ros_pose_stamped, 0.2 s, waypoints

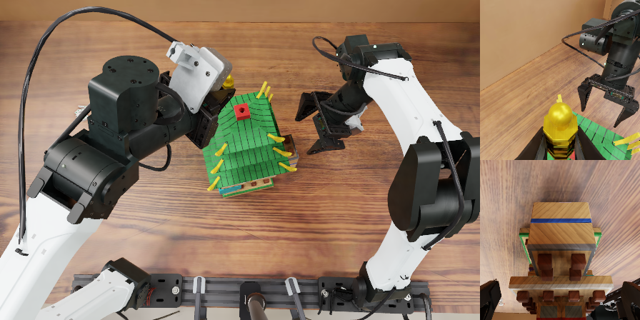R 330 -121 130, -14 48 -86, -97 -25 2, 81. L 285 48 376, 67 -62 -41, -69 -72 -3, 17. Camera -7 14 837, 36 2 -93, 2 -100 -1
right_pose: {position: {x: 0.3303, y: -0.1207, z: 0.1301}, orientation: {x: -0.763, y: 0.592, z: 0.211, w: 0.152}}
right_gripper: {position: 0.0808}
left_pose: {position: {x: 0.2852, y: 0.0478, z: 0.3761}, orientation: {x: 0.775, y: -0.321, z: 0.510, w: 0.190}}
left_gripper: {position: 0.0175}

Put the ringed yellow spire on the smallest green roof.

right_pose: {position: {x: 0.3304, y: -0.1207, z: 0.1301}, orientation: {x: -0.763, y: 0.592, z: 0.211, w: 0.153}}
right_gripper: {position: 0.0820}
left_pose: {position: {x: 0.2763, y: 0.0453, z: 0.3671}, orientation: {x: 0.773, y: -0.316, z: 0.510, w: 0.207}}
left_gripper: {position: 0.0000}
